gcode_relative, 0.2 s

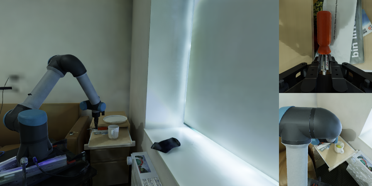R 553 249 23, 5 6 -100, -63 -77 -8, 14. Camera -222 -850 523, 79 60 -13, 61 -79 2

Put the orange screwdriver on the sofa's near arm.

G91 G1 X0.5 Y0.4 Z-4.7 A0.0 B0.0 C0.0 S13.7
